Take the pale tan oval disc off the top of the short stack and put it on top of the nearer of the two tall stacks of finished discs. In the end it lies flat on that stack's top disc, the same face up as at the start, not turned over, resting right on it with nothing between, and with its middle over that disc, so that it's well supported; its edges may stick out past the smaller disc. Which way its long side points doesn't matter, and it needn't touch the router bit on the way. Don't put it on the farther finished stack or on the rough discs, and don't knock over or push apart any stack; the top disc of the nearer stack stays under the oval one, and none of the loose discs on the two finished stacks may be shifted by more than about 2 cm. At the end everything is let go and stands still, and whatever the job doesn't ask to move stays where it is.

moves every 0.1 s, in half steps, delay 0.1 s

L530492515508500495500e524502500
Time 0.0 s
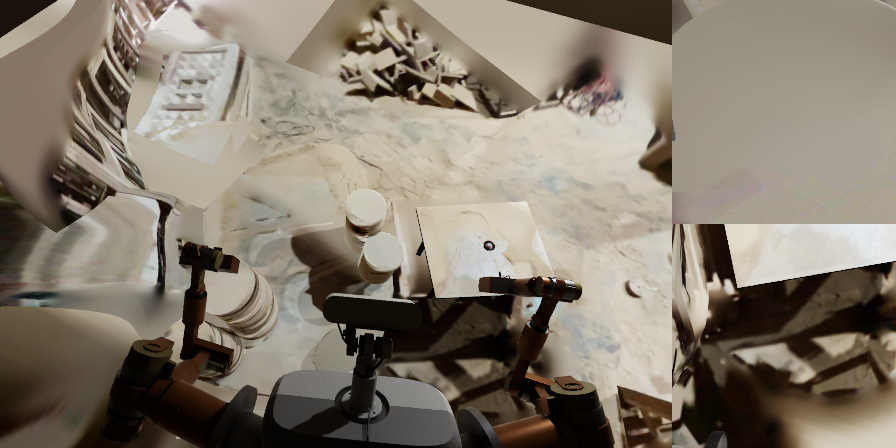C560 R639791357501595532599502490084e641788282 L413794376503597524599500489084e407789306

R507496505 L602466555526498481500e585502502
R507496505 L673426584545498468500e644496499
R504498504 L701388586553496461500e672482492
R504498502 L677374566549496463500e657472487
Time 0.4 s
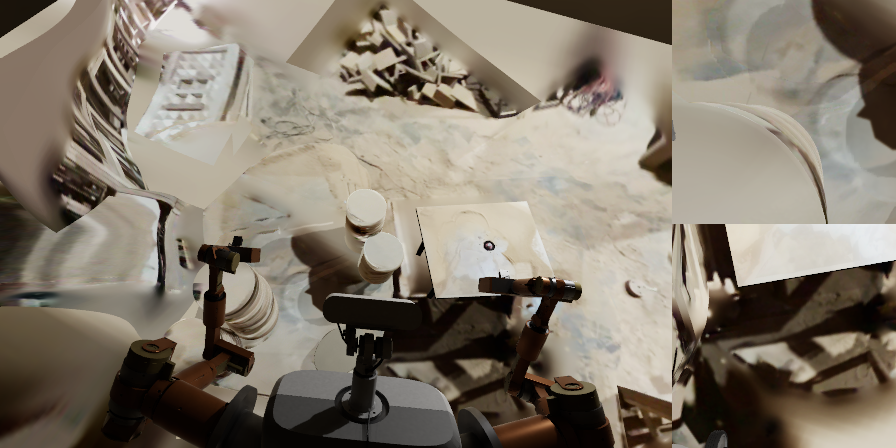C560 R638791357501595532599502490084e641788282 L438783388517587547598487488084e424789305

R504498504 L614406538532496475500e605476488
R504500502 L543460514511498489500e542488496
R502500500 L509490505
L500498504
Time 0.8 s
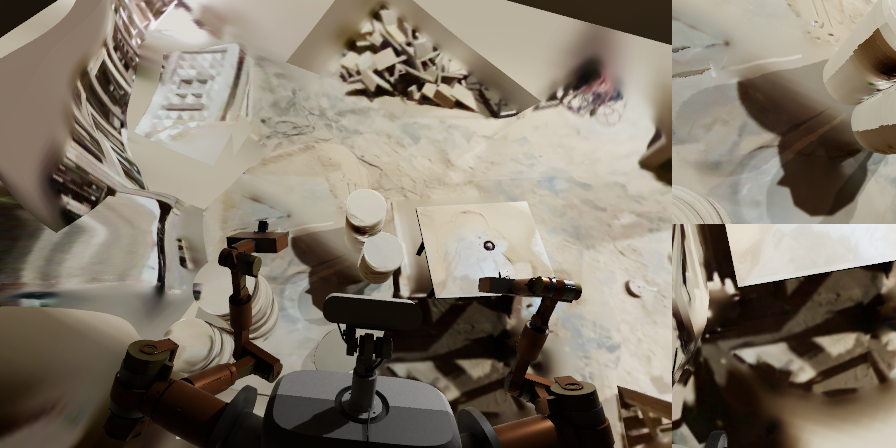C560 R638791357501595532599502490084e641788282 L459768395528573562596475486084e444785303

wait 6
L502500500e498502498
L508504501502502498500e493504493
L518512504504506498500e486510483
L531520505506510497500e480514476
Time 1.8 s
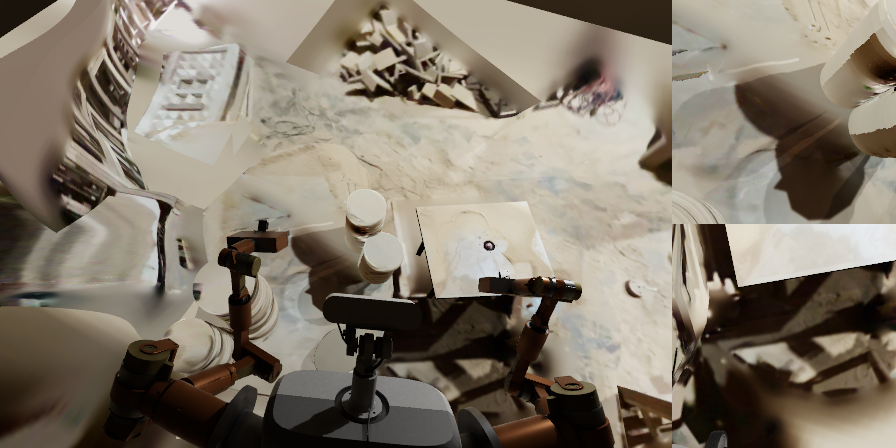C560 R638791357501595532599502490084e641788282 L460768396530572563595474485084e443786302

L542526502508514497500e473516468
L550532497508516495500e466518463
L560540492505516493500e460520458
L567548484505518489500e455520452
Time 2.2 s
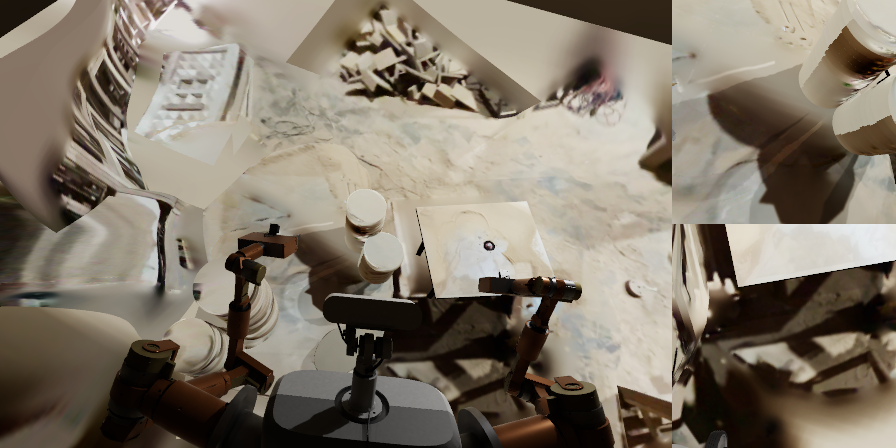C560 R638791357501595532599502490084e641788282 L470774396539567564592472473084e437789295

L576554473505520487500e450520442
L579562460502520484500e448518439
L581568446498520480500e444516433
L580572432496520476500e439512431
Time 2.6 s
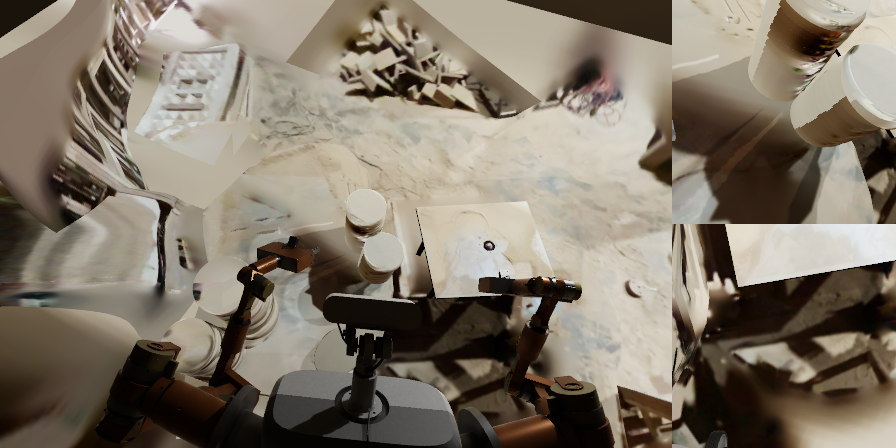C560 R638791357501595532599502490084e641788282 L487785390556559559583463459084e427793283

L577574418491518473500e437508426
L568576407487514473500e437502424
L559576398485510471500e434496420
L548574391481504468500e432492420
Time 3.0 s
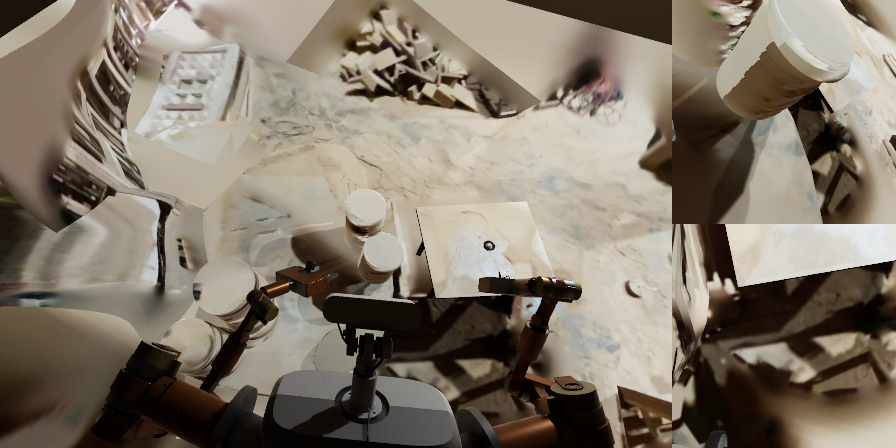C560 R638791357501595532599502490084e641788282 L504800372574548547568444452084e413794267

L534572388477500468500e434486420
L520572388475498470500e437480424
L507572387471492471500e437476426
L494570390471488473500e437470428
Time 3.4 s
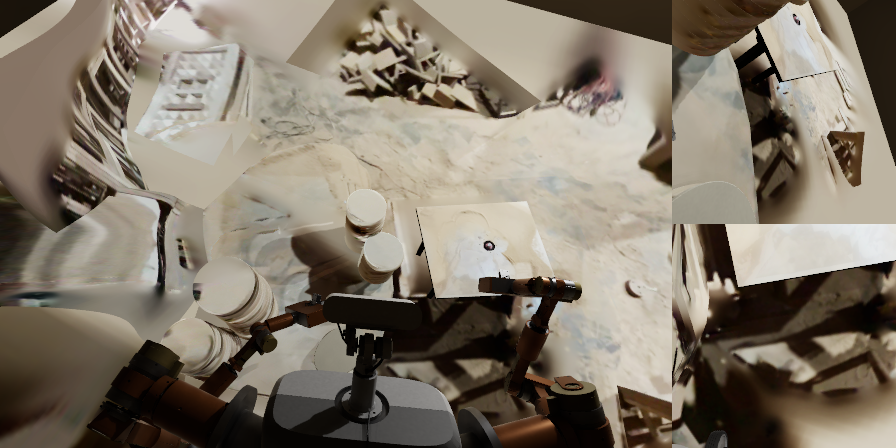C560 R638791357501595532599502490084e641788282 L511816346584535541549419467084e398790249

L480568395472484477500e441468431
L468566399470482481500e446464435
L461564403470480485500e448464441
L455562410471478489500e453462448
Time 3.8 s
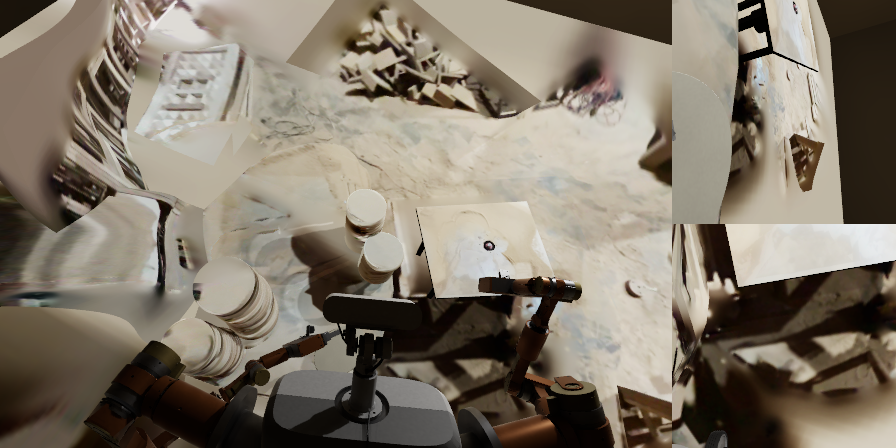C560 R638791357501595532599502490084e641788282 L506828328584530545539409489084e388784237

L450558416475478492500e457464452
L449552424477480494500e462466459
L451546432480482496500e465468467
L454540440484484498500e471472473
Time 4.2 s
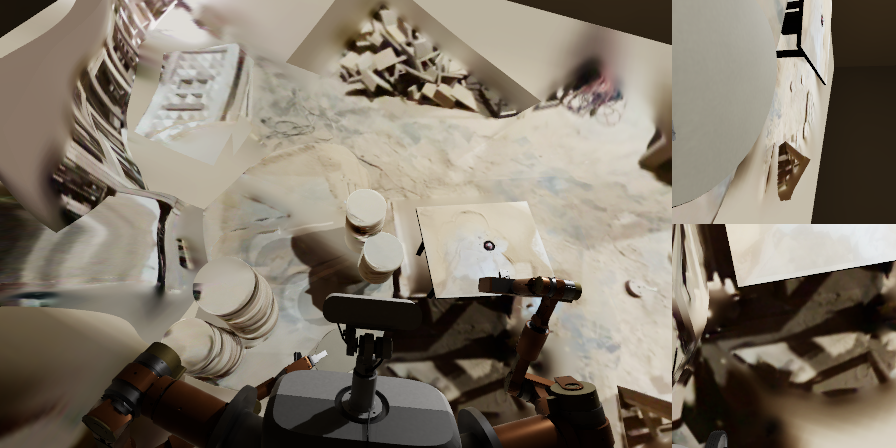C560 R638791357501595532599502490084e641788282 L496840311578534552533406512084e379777227

L461532451486486499500e478476478
L471524465490490501500e484482483
L484512479494494501500e491490491
L495504490e496496496
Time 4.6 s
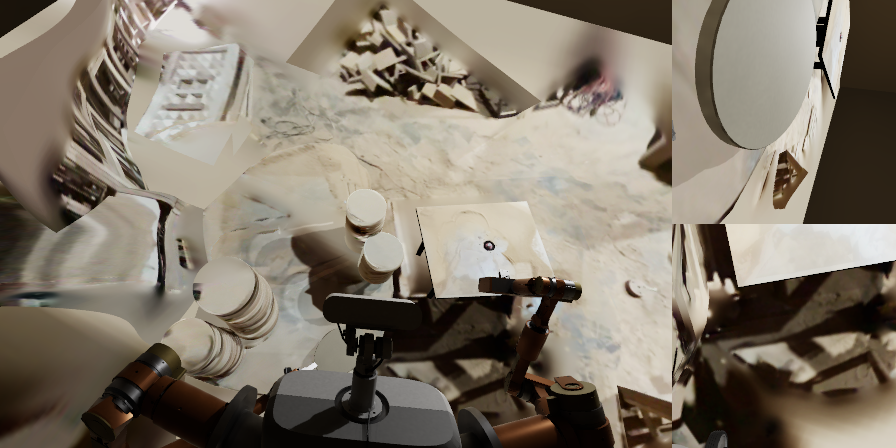C560 R638791357501595532599502490084e641788282 L488846302573539556531408523084e375773223

L500502496
hold
hold
hold
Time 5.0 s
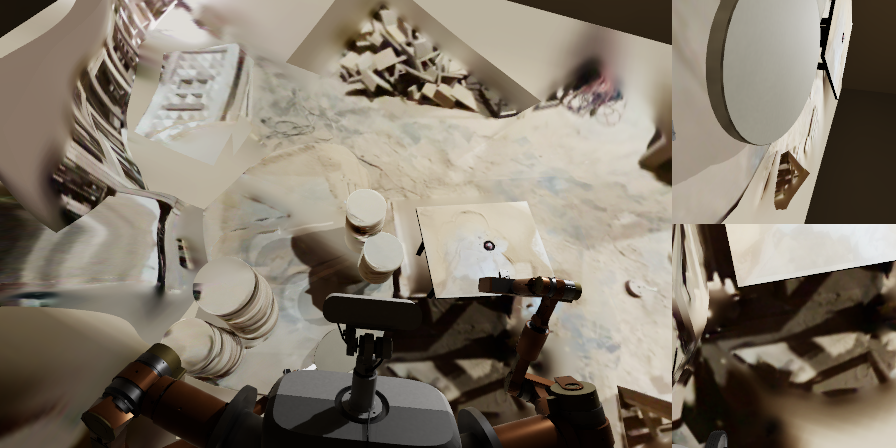C560 R638791357501595532599502490084e641788282 L488847301573539556531408523084e374773224

L502508500502500496500
L506518501503502494500
L507522505506502495500
L507520509505500493500
L509520507505500493500
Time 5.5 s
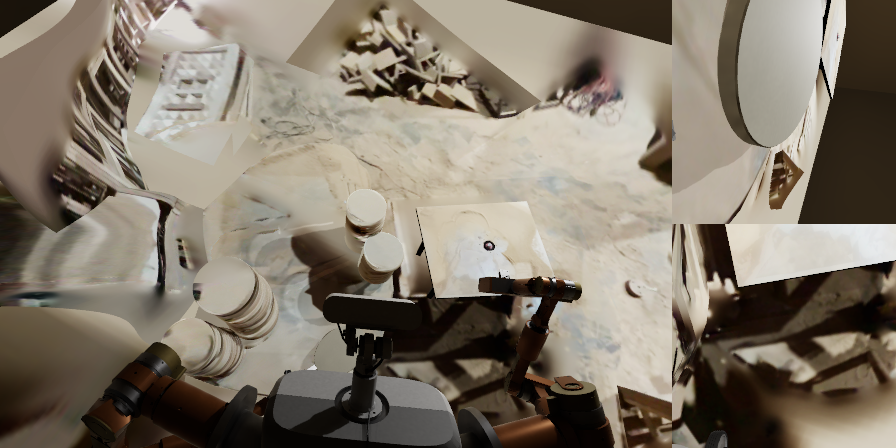C560 R638791357501595532599502490084e641788282 L489850301575535557527406522084e371776233

L509518509506502495500
L509510505
L509508507504500496500
L511510509503500494500
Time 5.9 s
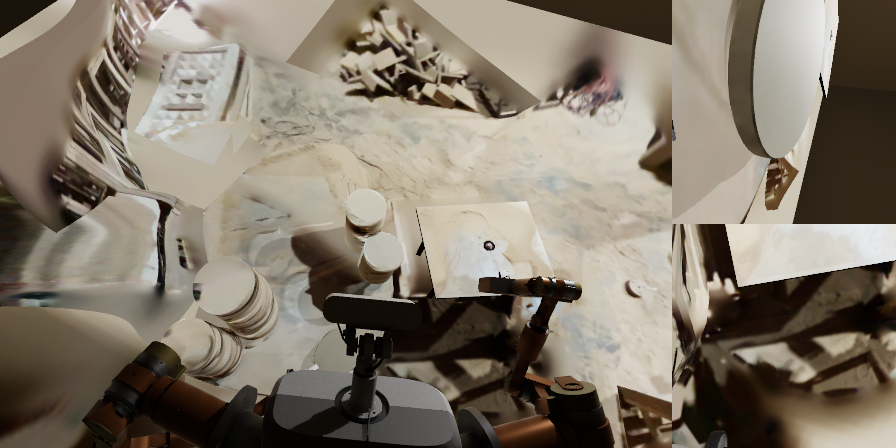C560 R638791357501595532599502490084e641788282 L491854303576530557524405519084e371779241

L509508507
L509504507504500498500
L513502509
L513502509504500496500
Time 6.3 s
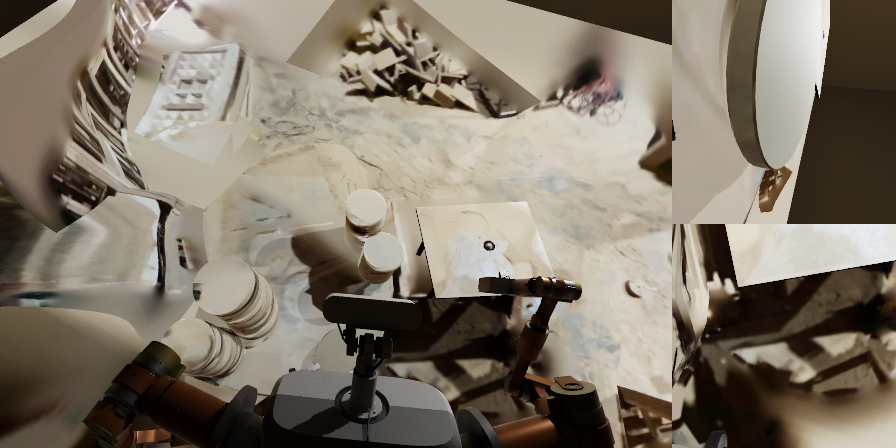C560 R638791357501595532599502490084e641788282 L493855305577527558522404516084e373782245

L507502505
L507502505
L509500505
L509500505
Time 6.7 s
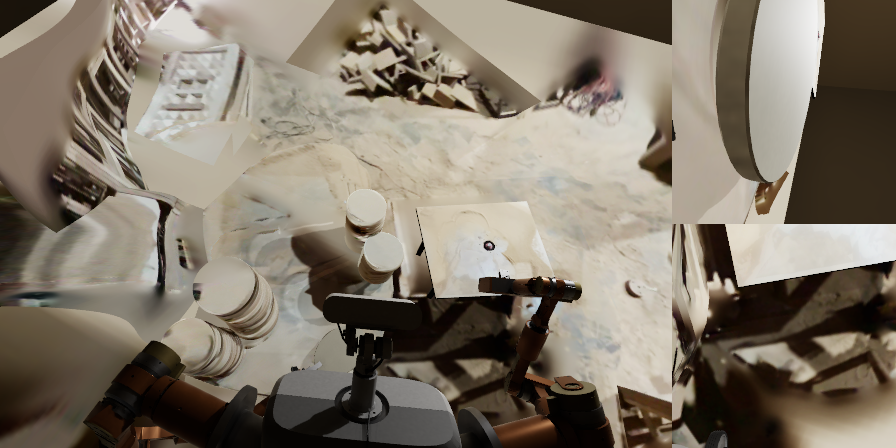C560 R638791357501595532599502490084e641788282 L495855306577525558519403515084e375783247

L507500505
L507500505
L504500504
L502500502
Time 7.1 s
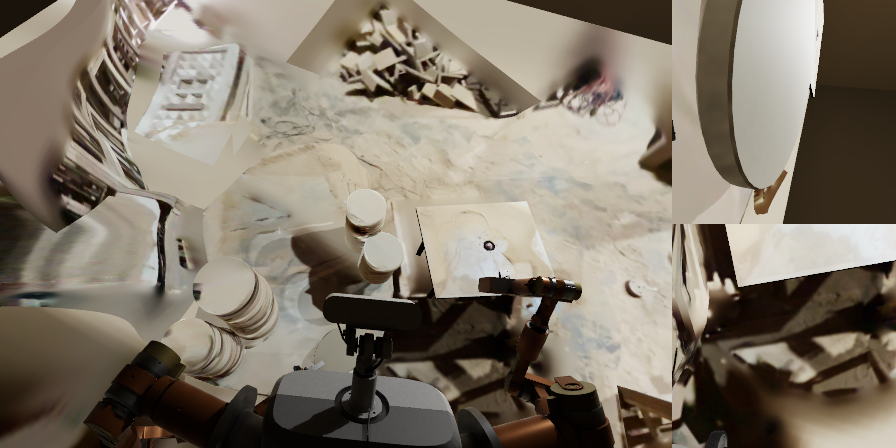C560 R638791357501595532599502490084e641788282 L496855306578524558519403515084e376784248

L504500502
L504500504
L504500504
L504502502
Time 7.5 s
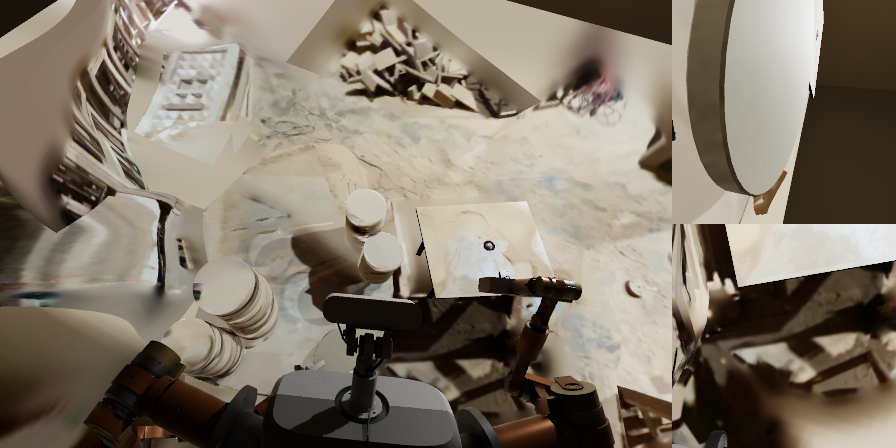C560 R638791357501595532599502490084e641788282 L497855307578524558519403515084e377784248

L504500504
L502500504
L502500502
L504500502
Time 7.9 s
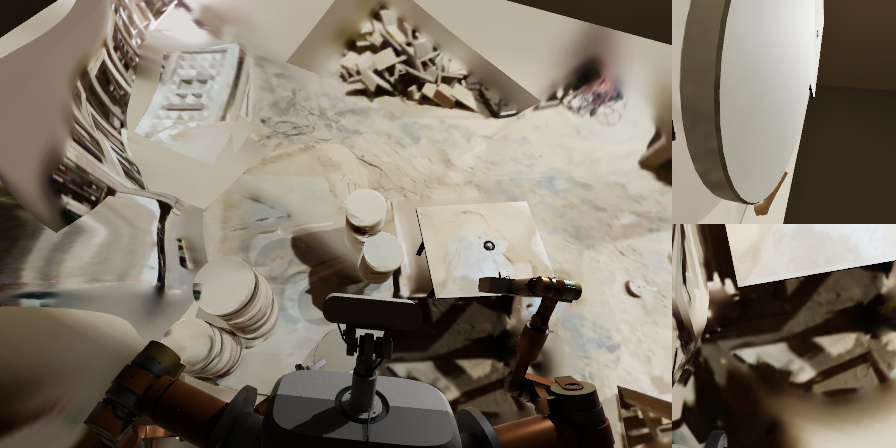C560 R638791357501595532599502490084e641788282 L498855308578525558519403515084e377784248

hold
L502500502
L502500504
L504500504
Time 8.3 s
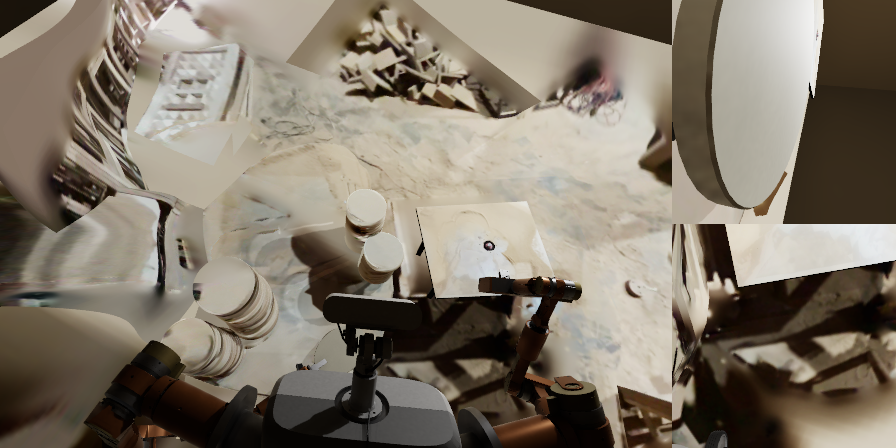C560 R638791357501595532599502490084e641788282 L499855308578524558519403515084e378785248

L504500504
hold
L500500500500500498460
L500500498500500498460
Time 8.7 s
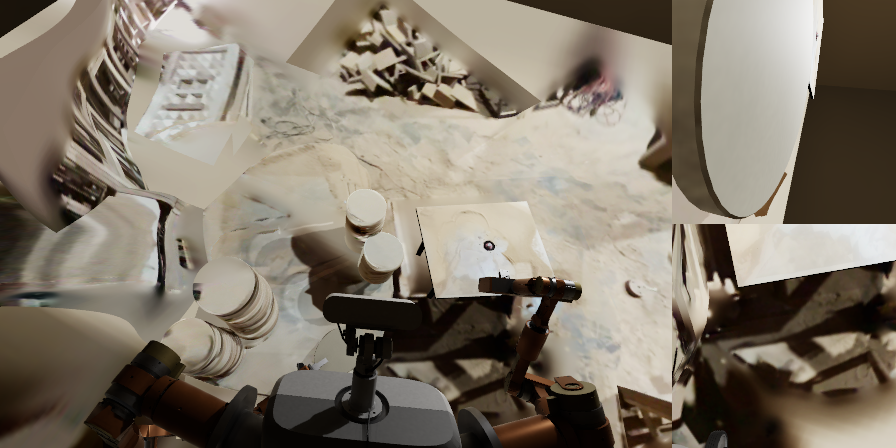C560 R638791357501595532599502490084e641788282 L499855309578524558519403515074e378785249

L500500500502500500460
L500500500500500500460
L500500500500500500469
L500500500500500500484
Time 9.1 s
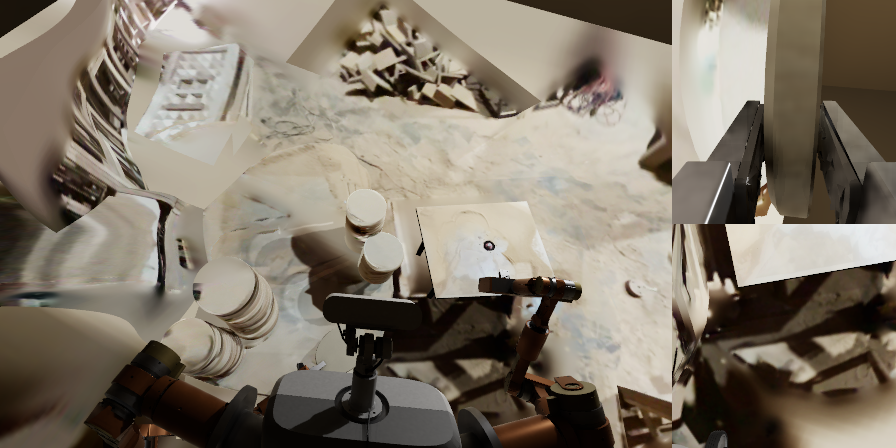C560 R638791357501595532599502490084e641788282 L499855309578524558519403515016e379785249

L500502500500500500485
L500500500500500500485
hold
hold
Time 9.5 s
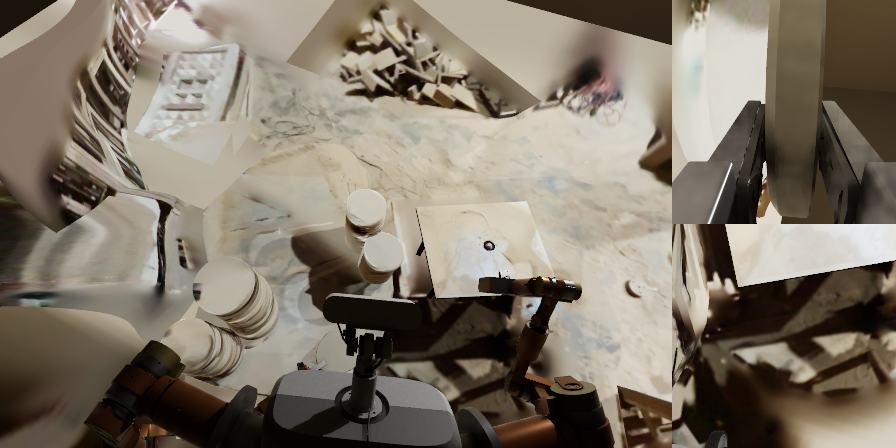C560 R638791357501595532599502490084e641788282 L499855309578524558518403515015e379785249

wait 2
L500490500507500493490
L500482500513500487490
L500466500515500485490
L500448502514500481486
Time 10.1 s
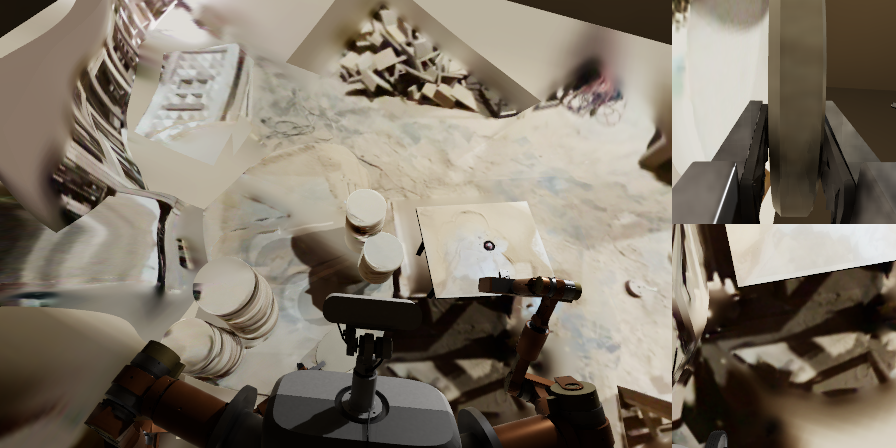C560 R638791357501595532599502490084e641788282 L499853309579516560513401509014e379786252

L505436508512500483486
L509432515513500485486
L512430523507500491490
L517432531
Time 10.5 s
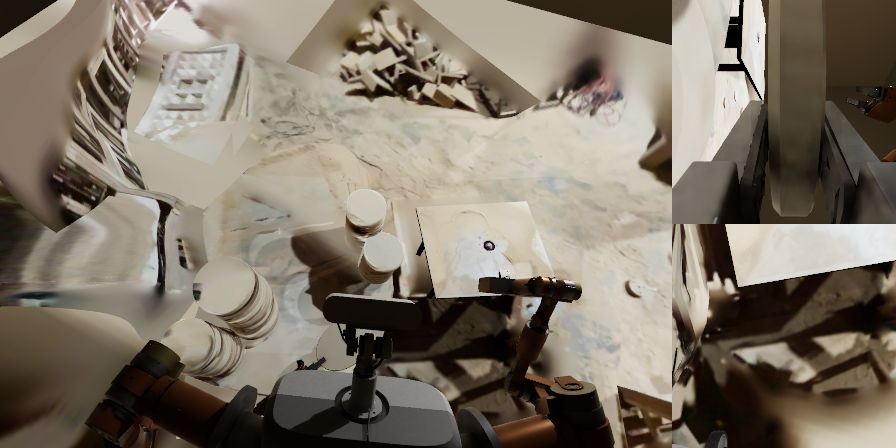C560 R638791357501595532599502490084e641788282 L501839311580501560501400501014e377786254

L522430540
L526432546
L529430552
L529430556
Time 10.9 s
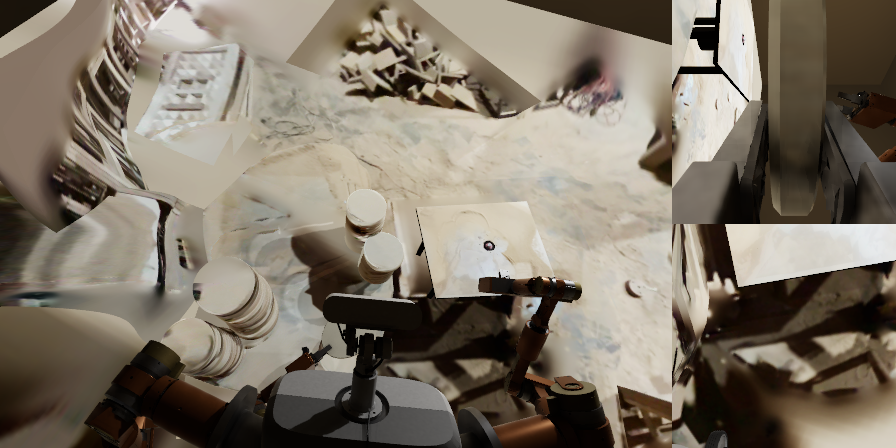C560 R638791357501595532599502490084e641788282 L506825319580501560502400500014e376785253

L529430558
L531428557
L531428557
L531428557
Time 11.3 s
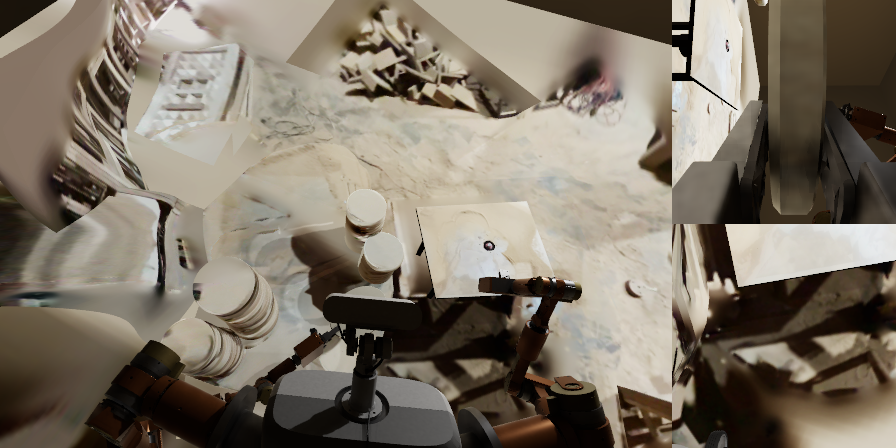C560 R638791357501595532599502490084e641788282 L513810331580501560502400500014e381786250

L517458535
L503488510
hold
hold
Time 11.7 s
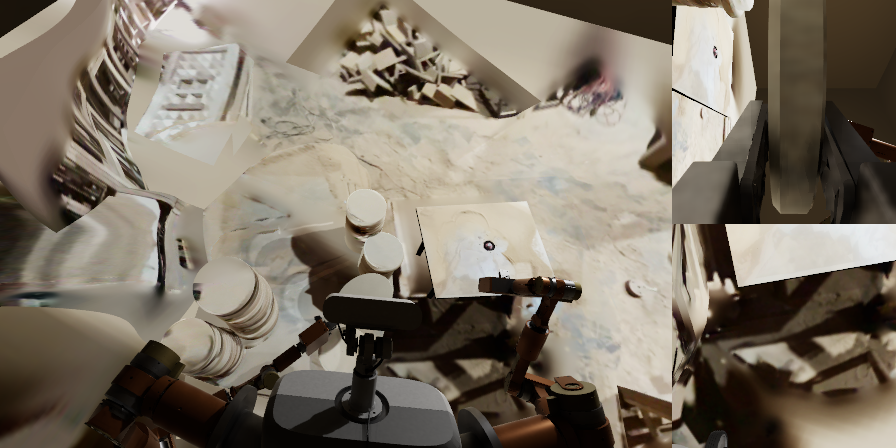C560 R638791357501595532599502490084e641788282 L516803338580501560501400500014e389788247

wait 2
L505504516500498498490e511506509
L523518554502490500490e543518530
L546528600504482500490e583528554
L563530635502476498490e618530575
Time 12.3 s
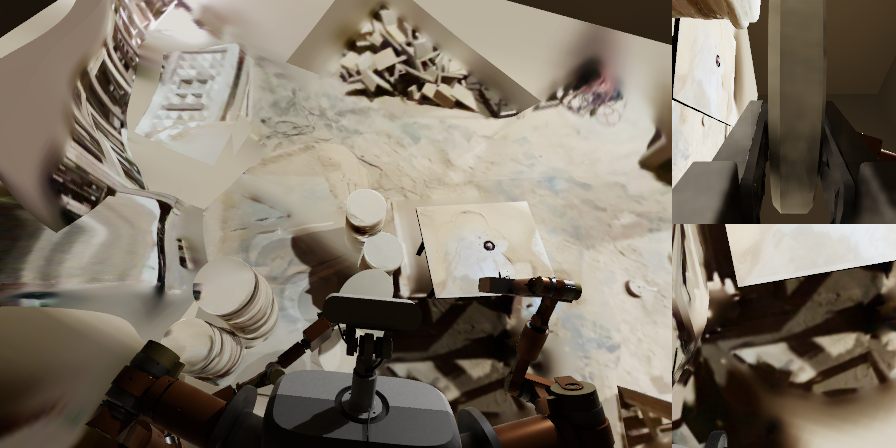C560 R638791357501595532599502490084e641788282 L519807345577501564501400499014e396790251

L574522648502474498490e633522588
L582512643500476498490e637508590
L582500621498480498490e626496583
L569490590498484498490e601488567
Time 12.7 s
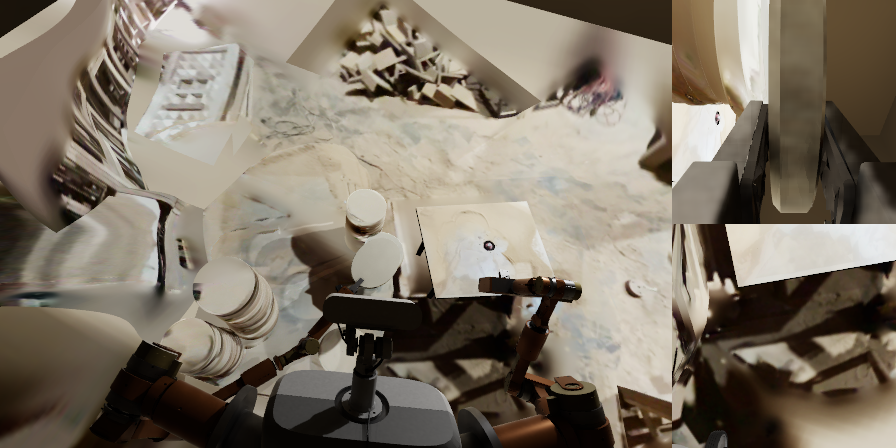C560 R638791357501595532599502490084e641788282 L534813375564500577501400500014e421794268

L543490552500490500490e562490540
L518494518e524496516
L504496504
hold
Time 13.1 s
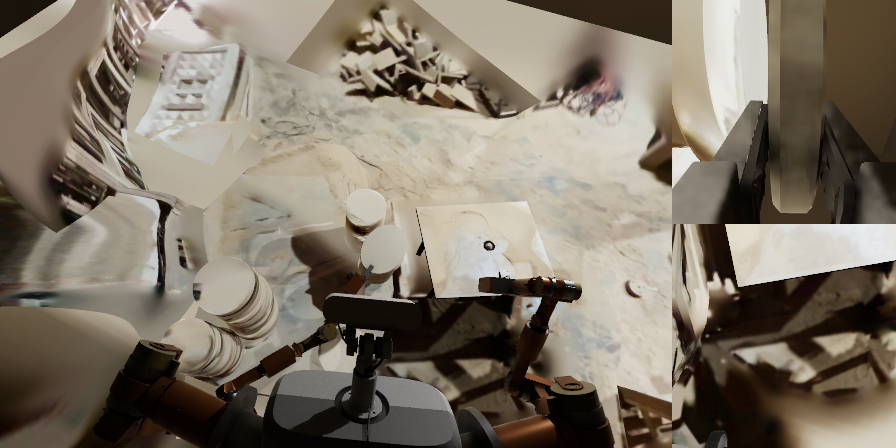C560 R638791357501595532599502490084e641788282 L542812385559501581501400500014e433792276

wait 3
L500502500
L500504500
L500504500
L500506500e486502521
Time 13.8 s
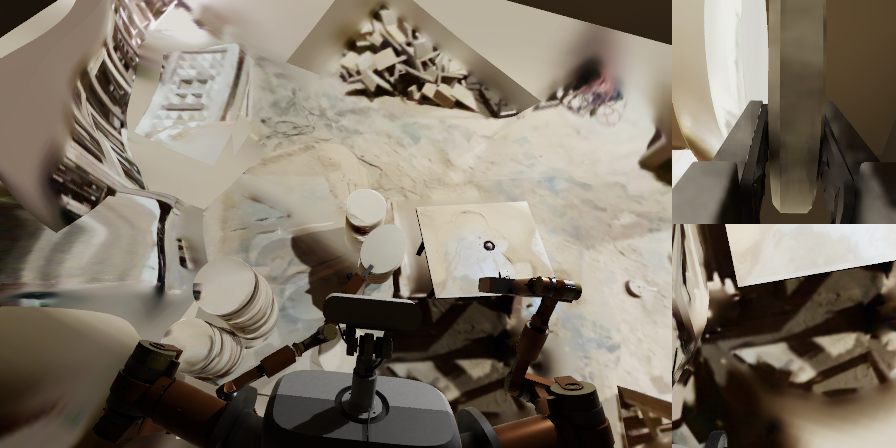C560 R638791357501595532599502490084e641788282 L542812385558501581501400500014e433792277

L500506500e482502526
L498504502
L500504502
L500506500
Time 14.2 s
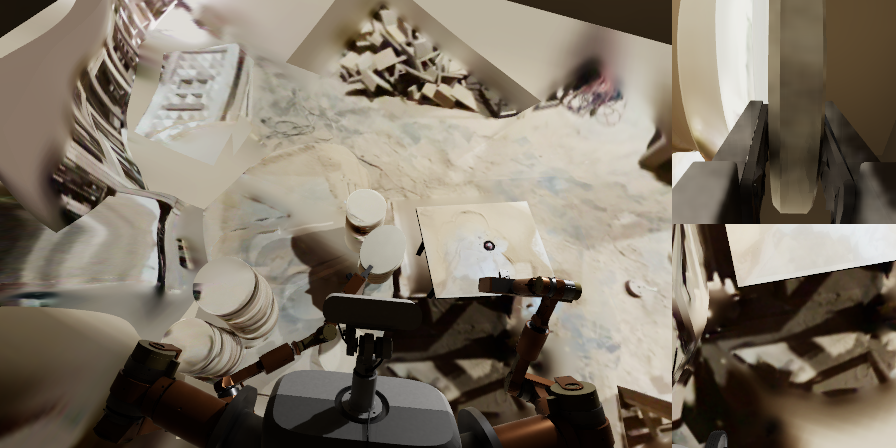C560 R638791357501595532599502490084e641788282 L541813385558501581501400500014e431792280

L500506500
L500504500e488500521
L500504500e486500523
L500506500
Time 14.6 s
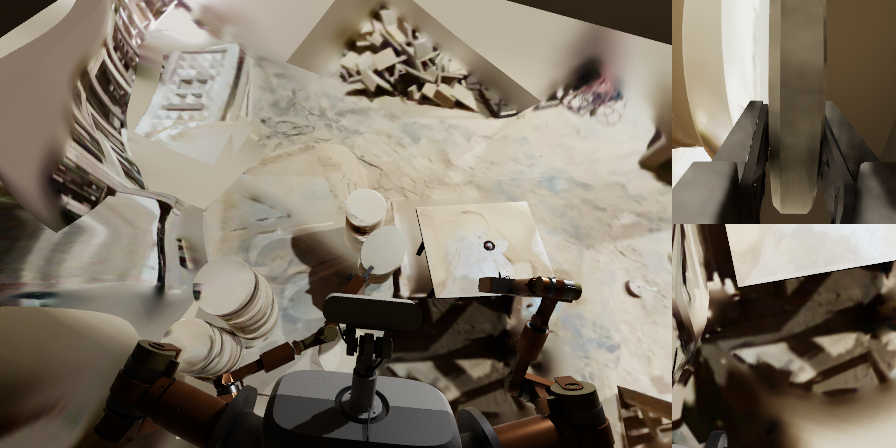C560 R638791357501595532599502490084e641788282 L542814385558501581500400501014e430792282

hold
L500502500
L500504500
L500506500e492498517
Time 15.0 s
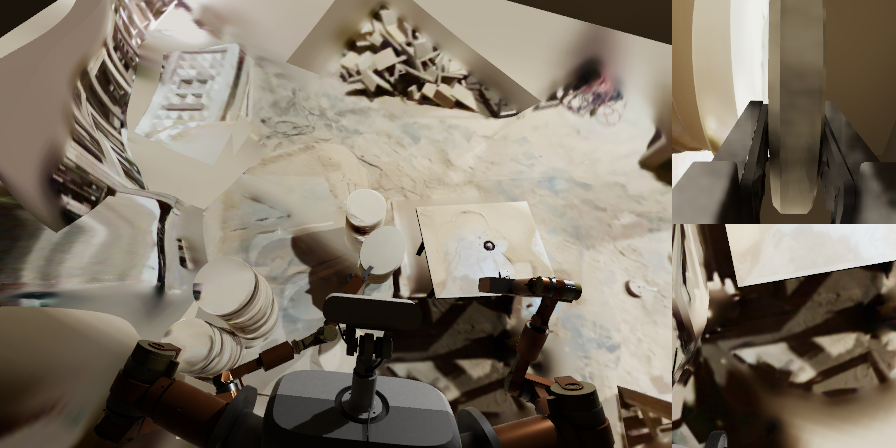C560 R638791357501595532599502490084e641788282 L541815385558501581501400500014e429792283

L500506500e490498519
L500504500
L498504500
L500504500
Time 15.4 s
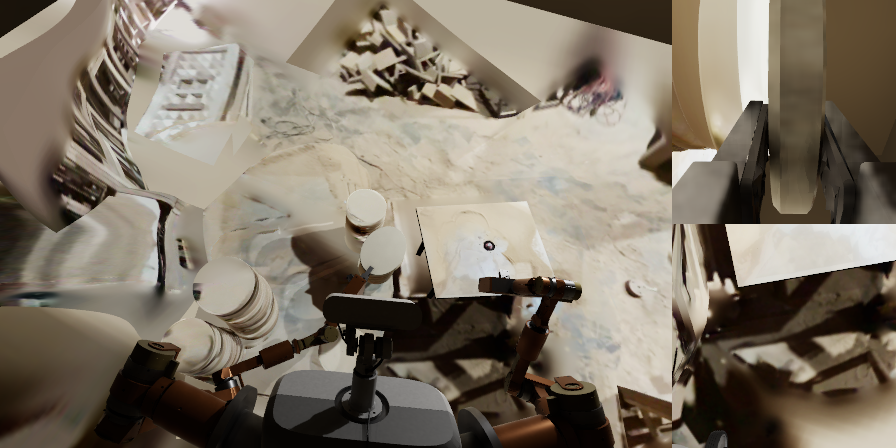C560 R638791357501595532599502490084e641788282 L542816385558501581500400500014e429792286

L500506500
L500506500
L500506500e494498517
L500506500e492498519
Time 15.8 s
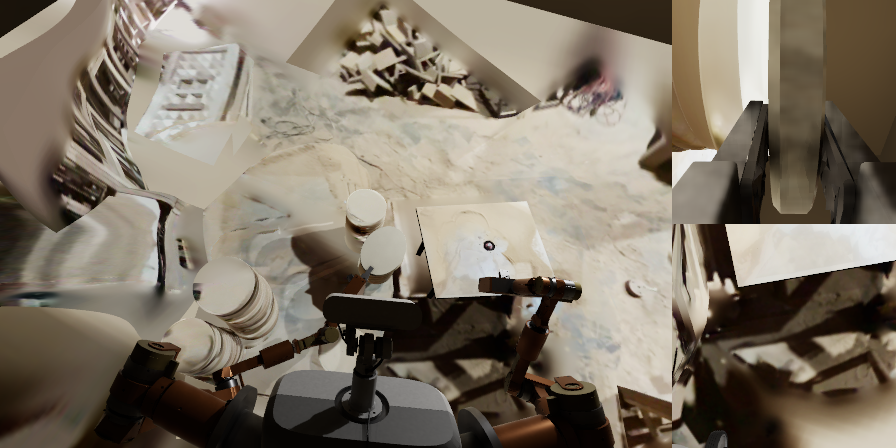C560 R638791357501595532599502490084e641788282 L542816385558500581500400500014e429792286

L500506500
L498506500
L500500500
L500500500
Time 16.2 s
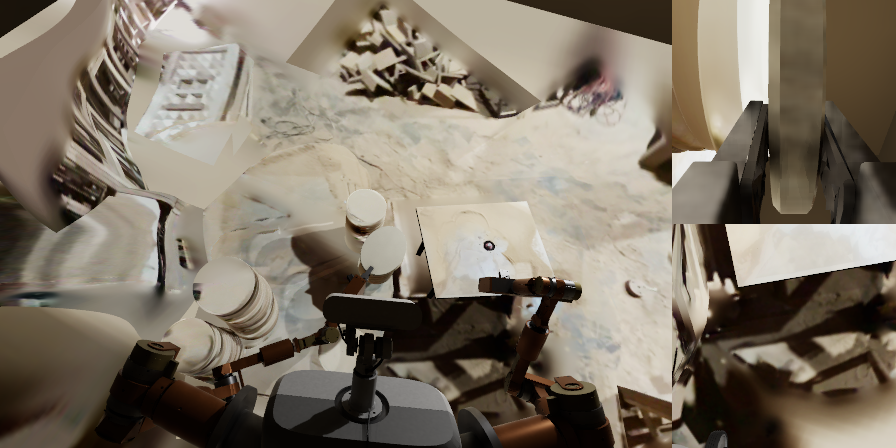C560 R638791357501595532599502490084e641788282 L542816385558499581500400500014e428792289

hold
hold
L500502500500500500517
L500502500500500500517
L500500500500500500507
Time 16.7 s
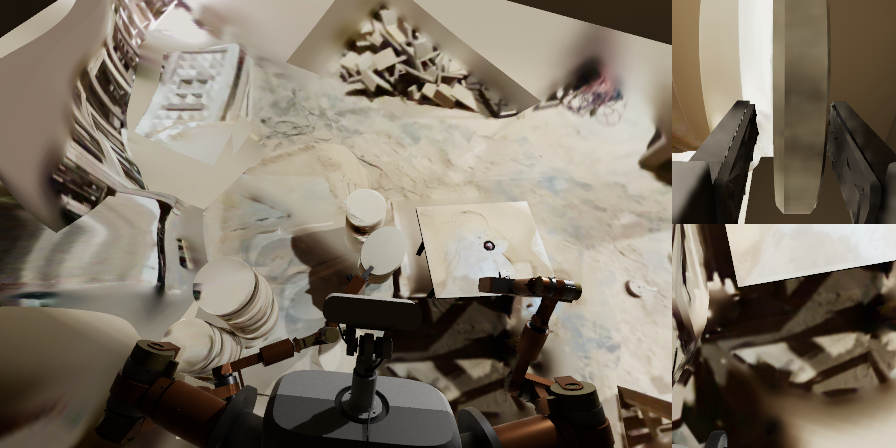C560 R638791357501595532599502490084e641788282 L542816385558500581500400500027e428792288

hold
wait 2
L493500491500500500507
L486500481500500500507
L486502481
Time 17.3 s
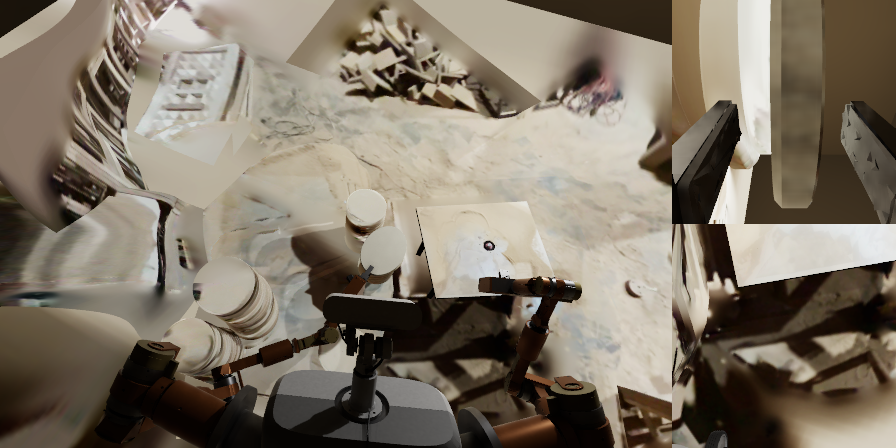C560 R638791357501595532599502490084e641788282 L541816384558500581500400499036e427792288

L486502481500500500509
L484502479500500500509
L486502483
L484482477500500500517
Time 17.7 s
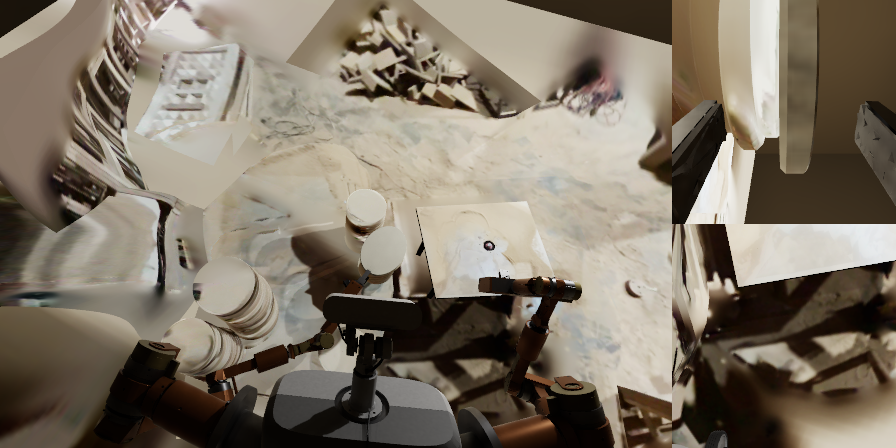C560 R638791357501595532599502490084e641788282 L538816380559500581500400500046e423793283

L479462468500500500517
L470448457498500498520e458506454
L463438449498500498517e453504444
L468452459500500500507
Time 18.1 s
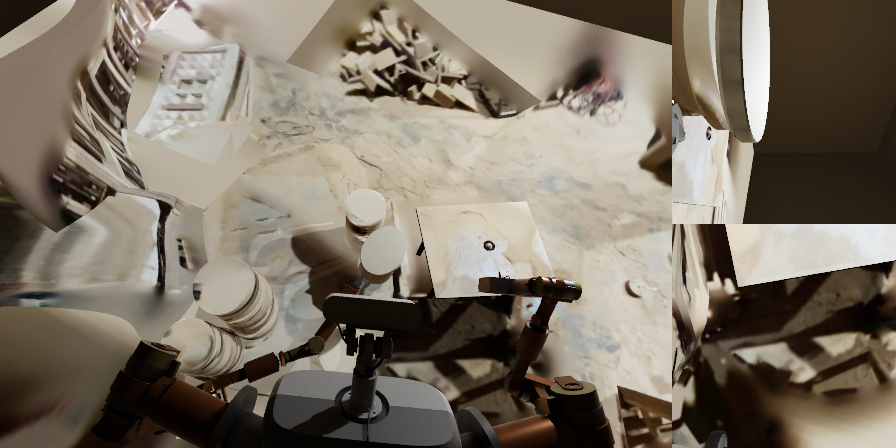C560 R638791357501595532599502490084e641788282 L533806372559499581500400499078e417794276

L477466468
L489482485
L498498496
hold
